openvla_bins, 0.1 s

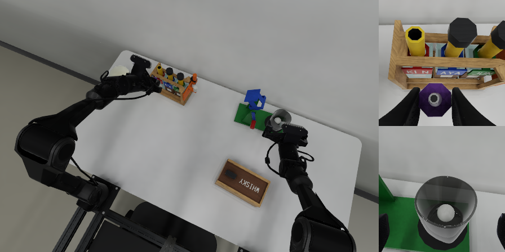R 360 2 808, 21 -61 77, 97 23 -8, 99. L -138 -174 817, 37 -24 89, 87 43 -25, 26. Camera 869, 0 -34 -94

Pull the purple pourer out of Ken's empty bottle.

128 128 128 128 128 128 255 123 136 135 127 124 125 0
